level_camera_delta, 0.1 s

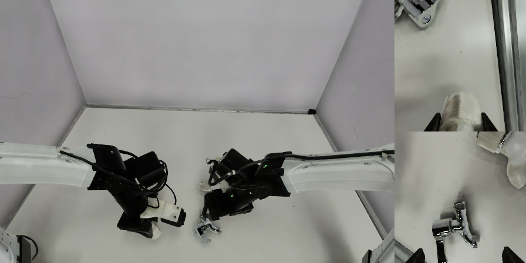R 68 601 347, -38 91 17, 88 30 37, 76. L -108 594 292, 26 96 -8, -21 -2 -98, 38. Camera 682, 1 66 75, 100 -2 0

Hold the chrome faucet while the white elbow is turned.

R489511471518485492502 L503471512494487460462
